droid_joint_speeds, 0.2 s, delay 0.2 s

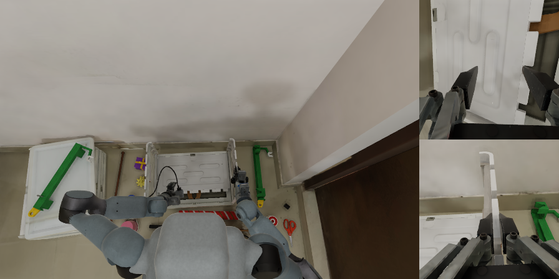R joints -87 52 7 123 38 -18 35, 417 -196 283, 85 5 -53, 6 -100 0, 9. L joints 11 -35 86 -112 -28 39 -22, 327 153 130, 48 -20 -86, -88 -12 -46, 57. Camera 65 -25 1568, 37 -1 -93, 0 -100 2

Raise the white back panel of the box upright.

[0.00, 0.00, 0.00, 0.00, 0.00, 0.00, 0.00, 1.00, 0.03, -0.09, 0.03, 0.09, 0.04, 0.02, -0.01, 0.45]
